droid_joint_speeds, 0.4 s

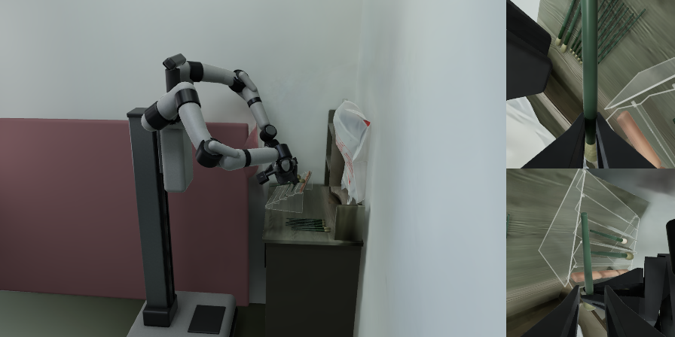R joints -36 36 -42 -95 -89 -61 -4, 436 -11 177, 4 69 -72, -39 68 63, 21. L joints -79 28 -109 -84 -9 7 -5, 482 40 151, 49 -40 -78, -44 65 -62, 8. Camera 463 -1760 865, -8 94 -34, 100 9 0

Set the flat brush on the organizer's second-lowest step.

[-0.03, -0.02, 0.02, 0.15, -0.04, 0.03, -0.22, 0.76, -0.17, 0.19, -0.05, -0.26, 0.33, 0.26, -0.26, 1.00]
